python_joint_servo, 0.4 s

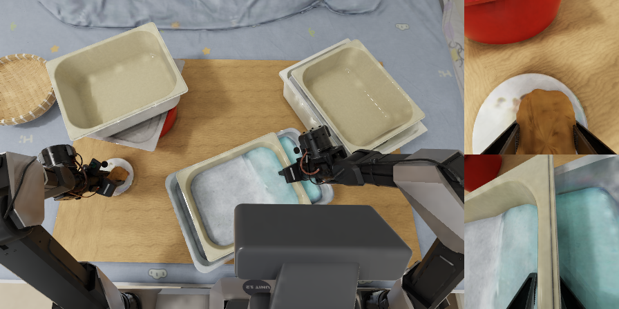R joints 30 109 -59 4 11 8, 324 -106 88, 11 44 -89, 38 -85 -37, 16. L joints 27 110 -45 -3 -25 54, 317 421 43, 27 -20 -94, -53 -85 3, 45. Camera 178 52 763, 29 0 -96, -1 -100 0
right.servo_j([0.516, 1.904, -1.028, 0.072, 0.187, 0.137])
right.gripper.move(0.016)
left.servo_j([0.469, 1.921, -0.793, -0.047, -0.444, 0.949])
left.gripper.move(0.045)

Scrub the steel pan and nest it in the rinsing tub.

right.servo_j([0.514, 1.903, -1.024, 0.075, 0.191, 0.138])
right.gripper.move(0.000)
left.servo_j([0.436, 1.633, -0.897, 0.342, -0.447, 1.034])
left.gripper.move(0.028)
